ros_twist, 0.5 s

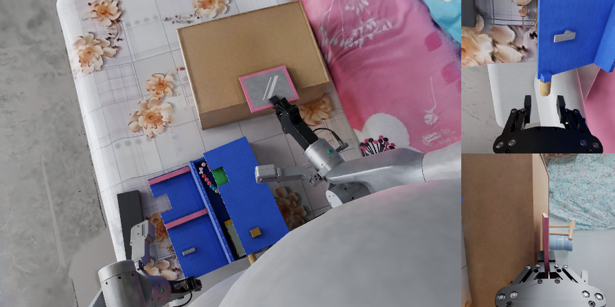R 441 -153 139, 94 28 -17, 18 -1 98, 5. L 122 151 64, -13 -28 -95, 9 -96 27, 34. Camera 130 51 1026, 25 -8 -96, -31 -95 0

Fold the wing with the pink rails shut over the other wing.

right_twist: {linear: {x: -0.060, y: 0.021, z: 0.105}, angular: {x: 0.34, y: 0.36, z: -0.20}}
right_gripper: {position: 0.000}
left_twist: {linear: {x: 0.000, y: 0.000, z: 0.000}, angular: {x: 0.00, y: 0.00, z: 0.00}}
left_gripper: {position: 0.035}
